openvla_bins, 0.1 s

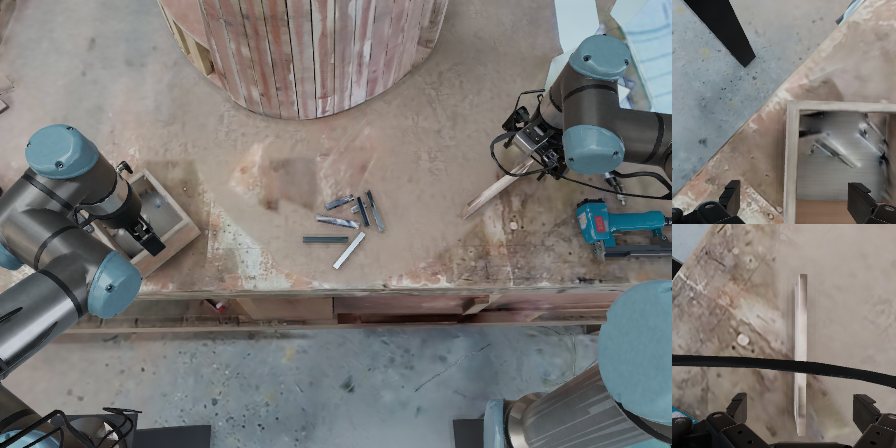R 385 -128 985, 0 37 93, -60 -74 29, 88. L -361 17 915, 0 36 93, -69 -67 26, 87. Camera 1003, 0 -37 -93

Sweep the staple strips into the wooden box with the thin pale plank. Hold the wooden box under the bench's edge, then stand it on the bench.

128 128 128 128 127 128 255 128 128 128 128 128 128 253
